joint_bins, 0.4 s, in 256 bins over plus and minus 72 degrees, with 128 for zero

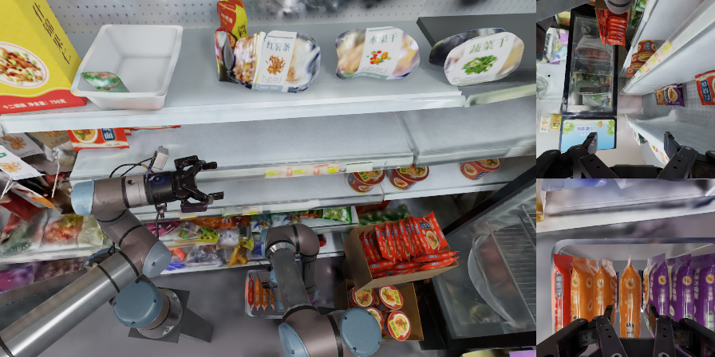R joints 107 30 85 -205 -90 191, 256 -86 296, 0 0 -100, 11 -99 0, 50. L joints 57 -129 144 -185 -124 6, 280 102 1415, 37 -92 -14, 93 38 0, 87. Camera -89 -44 2042, 52 4 -85, 11 -99 3

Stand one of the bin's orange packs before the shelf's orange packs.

128 133 120 131 128 128 136 128 128 128 128 128 128 254
